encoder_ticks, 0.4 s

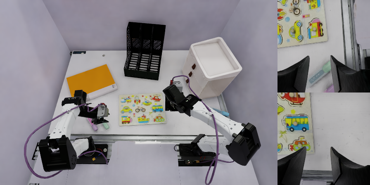R joints 40 67 49 -43 21 34, 227 -170 121, 58 1 -82, 1 -100 0, 46. L joints 5 63 41 -71 55 102, 158 199 119, 4 -82 -57, -99 3 -11, 41. Camera -169 9 957, 51 2 -86, 0 -100 -2
2508,2812,2607,1562,2288,2435,46,2105,2769,2518,1243,2675,3203,41

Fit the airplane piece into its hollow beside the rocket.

done
